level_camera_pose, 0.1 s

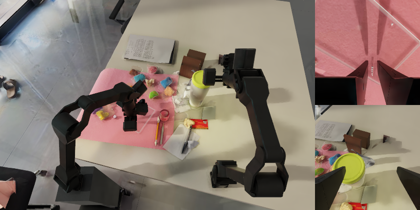R 263 573 487, 1 65 76, 100 -1 -1, 86. L -130 839 418, 0 100 0, 6 0 -100, 14. Camera 856, 0 86 51, 100 0 0
R566643372501565576600499499086 L467710355500600500506500400014

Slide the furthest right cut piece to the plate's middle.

hold
